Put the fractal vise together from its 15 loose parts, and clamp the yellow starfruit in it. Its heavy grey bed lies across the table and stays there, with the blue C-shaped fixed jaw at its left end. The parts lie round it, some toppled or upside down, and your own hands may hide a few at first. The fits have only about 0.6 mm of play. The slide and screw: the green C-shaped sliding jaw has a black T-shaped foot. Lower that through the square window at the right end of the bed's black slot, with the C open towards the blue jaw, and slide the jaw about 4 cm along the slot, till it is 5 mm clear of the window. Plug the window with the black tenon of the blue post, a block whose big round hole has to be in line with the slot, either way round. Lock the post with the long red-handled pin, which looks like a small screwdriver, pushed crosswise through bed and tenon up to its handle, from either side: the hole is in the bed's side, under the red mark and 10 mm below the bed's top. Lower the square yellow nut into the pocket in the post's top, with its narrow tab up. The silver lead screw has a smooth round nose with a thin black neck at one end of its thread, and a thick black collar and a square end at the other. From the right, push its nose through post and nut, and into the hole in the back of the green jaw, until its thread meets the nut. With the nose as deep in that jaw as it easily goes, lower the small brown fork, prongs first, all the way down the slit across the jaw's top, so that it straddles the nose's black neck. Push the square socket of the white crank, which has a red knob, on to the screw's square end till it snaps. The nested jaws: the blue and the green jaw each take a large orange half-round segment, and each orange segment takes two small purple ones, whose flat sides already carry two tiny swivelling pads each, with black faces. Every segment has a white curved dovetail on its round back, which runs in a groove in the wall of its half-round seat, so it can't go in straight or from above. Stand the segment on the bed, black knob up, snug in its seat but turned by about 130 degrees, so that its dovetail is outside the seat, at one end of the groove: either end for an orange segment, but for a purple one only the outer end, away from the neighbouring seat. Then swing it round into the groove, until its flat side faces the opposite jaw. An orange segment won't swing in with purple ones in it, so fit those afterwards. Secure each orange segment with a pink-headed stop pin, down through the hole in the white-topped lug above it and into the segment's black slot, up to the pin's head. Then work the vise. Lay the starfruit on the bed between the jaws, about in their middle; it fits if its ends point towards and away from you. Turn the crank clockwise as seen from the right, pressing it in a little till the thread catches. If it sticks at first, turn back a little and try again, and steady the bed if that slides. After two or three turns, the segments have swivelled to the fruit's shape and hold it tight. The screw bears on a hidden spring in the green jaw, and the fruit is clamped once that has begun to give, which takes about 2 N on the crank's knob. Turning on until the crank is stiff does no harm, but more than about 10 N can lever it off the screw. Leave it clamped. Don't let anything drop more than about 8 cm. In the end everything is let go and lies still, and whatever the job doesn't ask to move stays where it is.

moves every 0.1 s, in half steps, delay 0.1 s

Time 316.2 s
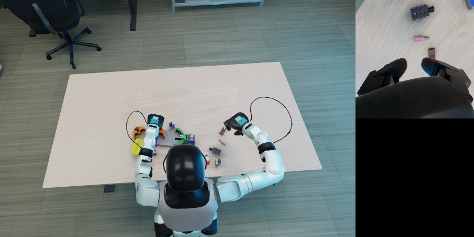C561 R565730359499600500425499567023e584689301 L468753376499600501539499592014e455725310

L505502492500514500490
L505502490498520501490
L509502488497522499490
L511502484496524500490
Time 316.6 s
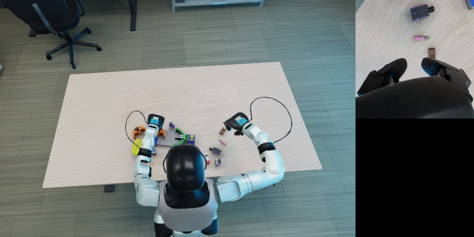C561 R565730359499600500425499567023e584689301 L468753376498600503545498589014e454725310

L500500500500500500490
L500500500500500500490
hold
hold
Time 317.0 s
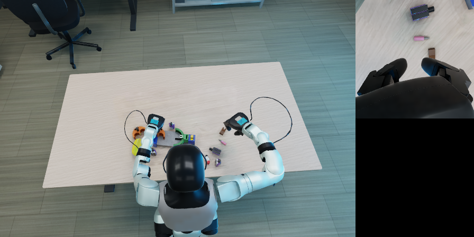C561 R565730359499600500425499567023e584689301 L467753376498600503547498588014e453725310

hold
L503500498500510500490
L505498497500518500490
L509498495500526500490
L512498493497530499490
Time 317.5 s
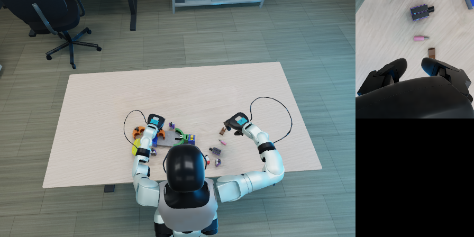C561 R565730359499600500425499567023e584689301 L467753376498600504552498585014e452724310

L516498492497532499490
L520498490497532499490
L525500487498528497490
L528500485498524497490
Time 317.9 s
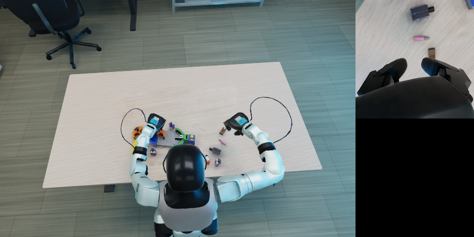C561 R565730359499600500425499567023e584689301 L467753376496600505563499578014e450722311

L529500487497518495490
L528500488497516495490
L527500490497514495490
L527498490497514495490
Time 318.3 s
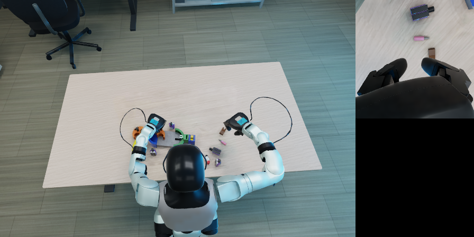C561 R565730359499600500425499567023e584689301 L467753375496600505566499575014e449722311

L527500490497512495490
L527498490497512495490
L525498491497512495490
L527498490497512495490
L519502493497512495490
L513506494497514495490
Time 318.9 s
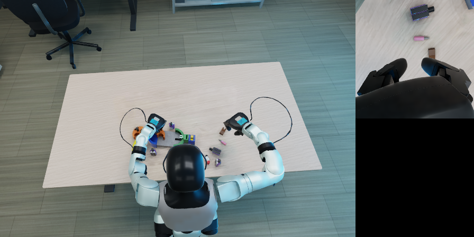C561 R565730359499600500425499567023e584689301 L467753375496600505566499575014e449721311

L511508495497514495490
L510510496497512495490
L508510497497508495490
L512510497497506495490
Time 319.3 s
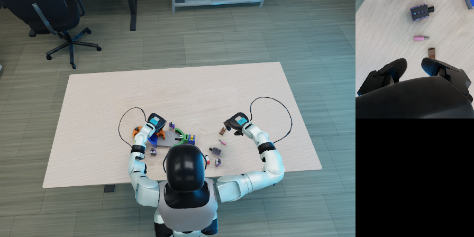C561 R565730359499600500425499567023e584689301 L467753376497600504571499571014e448720312

L500500500500500500490
L500500500
hold
hold
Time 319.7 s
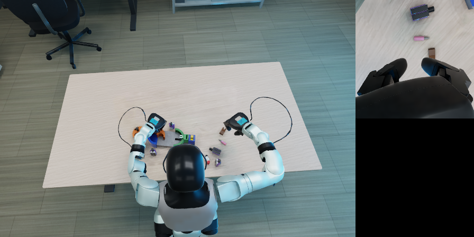C561 R565730359499600500425499567023e584689301 L467753376496600505572500570013e448720313

hold
L507506496499506498491
L510508494499510498491
L517510489499514498491
L523510488499516498491
L523502495499518498491
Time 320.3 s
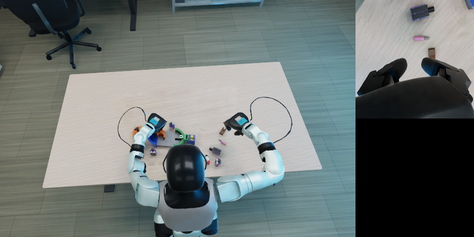C561 R565730359499600500425499567023e584689301 L467753376496600506573499568013e448719313

L523492502496520498491
L508502497495522496491
L496510493499522494491
L509514488500516493491
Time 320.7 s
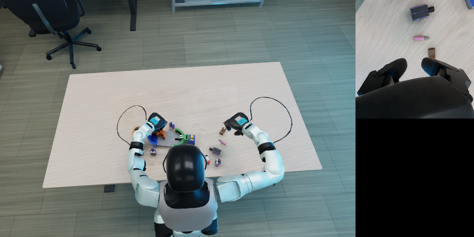C561 R565730359499600500425499567023e584689301 L468753376495600505579501561013e448717315

L521516485498508497491
L525506491
L527496498
L515496498496506498491
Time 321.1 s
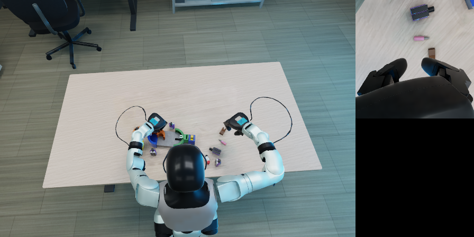C561 R565730359499600500425499567023e584689301 L468753376496600507581500559013e447716315

L508496497497506495491
L503496498499506494491
L503496498499506494491
L510498496500504496491
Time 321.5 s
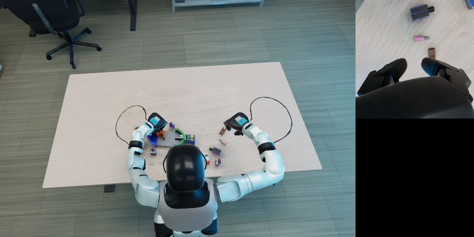C561 R565730359499600500425499567023e584689301 L468753376496600505582500558013e448715316

L516500495
L522502494
L522502494
L520502495500504496491
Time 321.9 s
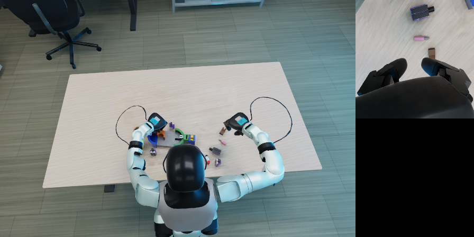C561 R565730359499600500425499567023e584689301 L468753376495600506581500558013e448716316

L517502494500504496491
L505502497
hold
hold
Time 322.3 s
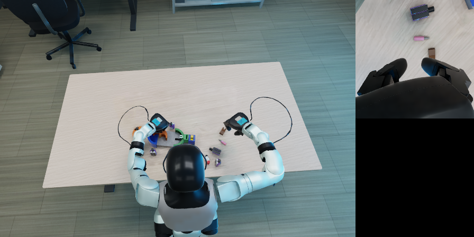C561 R565730359499600500425499567023e584689301 L471753375497600506583499556013e448717315

hold
L502500499
hold
L502500499500502500491
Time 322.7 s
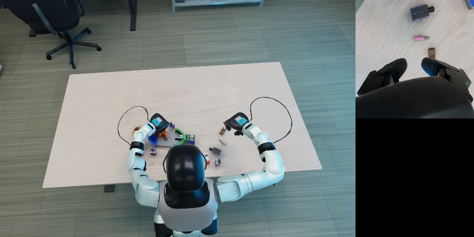C561 R565730359499600500425499567023e584689301 L471753375498600506583499556013e448717315

L504500500
L504500500500502500521
L503500501500502500521
L503500501500502500515
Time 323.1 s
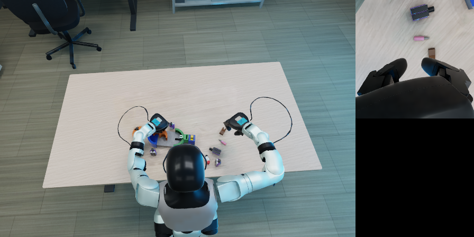C561 R565730359499600500425499567023e584689301 L471753375498600505583499556015e448717315

L499498503501500502511
L499494506503500501508
L499494506503500501507
L499496503503500501506
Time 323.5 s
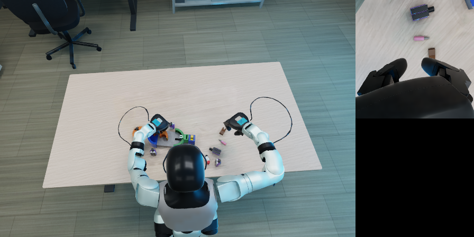C561 R565730359499600500425499567023e584689301 L471754374498600505583499555022e449717315

L498498501500500500506
L498498501500500500505
L497500499500500500505
L498500501500500500505
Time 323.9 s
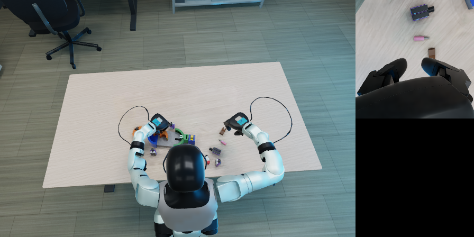C561 R565730359499600500425499567023e584689301 L471754375498600505583499555023e449717315

L498500501500500500505
L500500500500500500505
L500500500500500500505
L500500500500500500505
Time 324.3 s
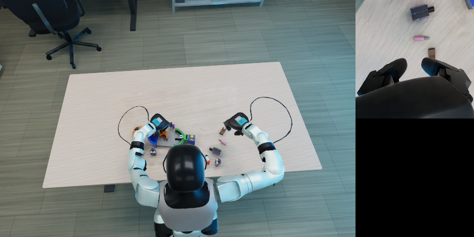C561 R565730359499600500425499567023e584689301 L471754375498600505583499555023e449717315

L500500500500500500505
L500500500500500500505
L499500498499494498505
L499500498498488497505
L499500498496478493505
L504498500494470490505
L506496499492464486505
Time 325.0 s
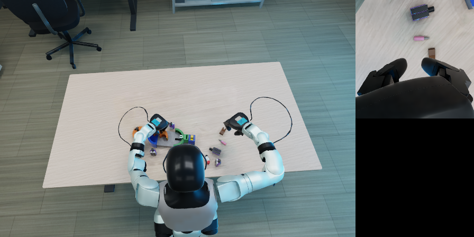C561 R565730359499600500425499567023e584689301 L471754374498600503579499562023e449718314

L503496498491460485505
L502496499492464486505
L503498498493468488505
L502498499494472490505
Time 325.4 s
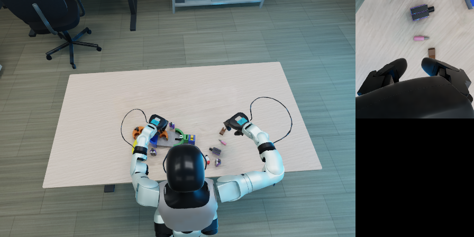C561 R565730359499600500425499567023e584689301 L471754374505600499563498577023e451723311

L502502496494472490505
L502502496495474491505
L502504496493474493505
L501504497494476494505
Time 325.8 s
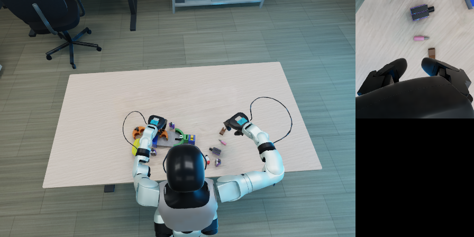C561 R565730359499600500425499567023e584689301 L471754374512599496550497587023e453725309

L500504496494476494505
L500504496495482496505
L500504496496486498505
L501504497497494499475
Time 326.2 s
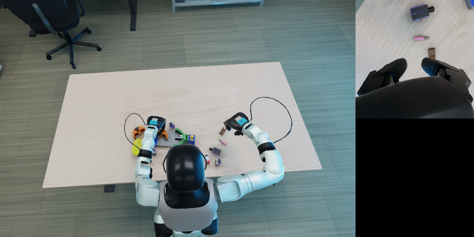C561 R565730359499600500425499567023e584689301 L471754374516599495538498592023e455726309

L502504496498498501475
L502504496498500501484
L502504496498500501491
L502504496498500501491
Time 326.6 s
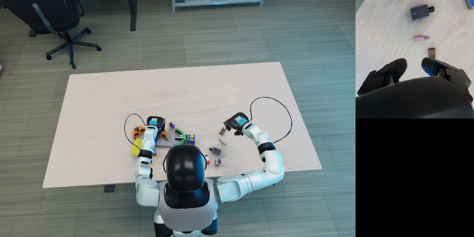C561 R565730359499600500425499567023e584689301 L471754374517598495536498593013e455727309

L502504496498500501491
L503504498
L502504499
hold
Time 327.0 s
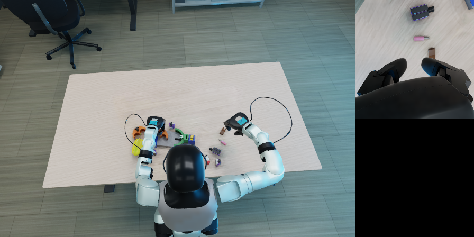C561 R565730359499600500425499567023e584689301 L471754374516599495535498594013e455727309

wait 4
L501502497499512498491
L501502497497522495491
L500502496497530495491
L499502494495532496491
L499502494496534498491
